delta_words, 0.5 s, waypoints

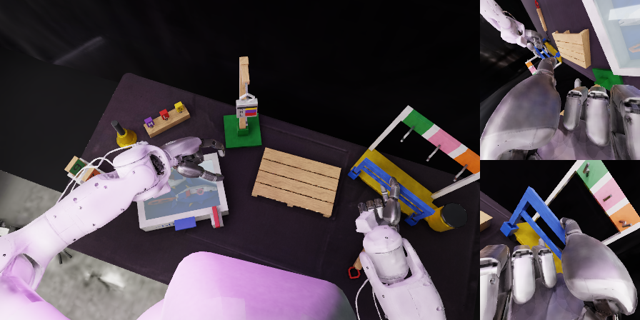R 382 912 256, 4 -4 100, 0 -100 -4, 54, tips -58 -62 199, -55 -129 199, -27 -77 97, -7 -80 91, 11 -88 81. L -57 874 293, 72 66 -23, 1 33 94, 63, tips -57 59 196, -55 133 197, -27 77 97, -6 80 92, 12 87 83. Camera 1032, 0 94 34, 100 0 0

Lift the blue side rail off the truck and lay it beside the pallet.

R left 2 up 11 tipleft 1 close 44i500500500 L right 0 open 3t500500500i500500500
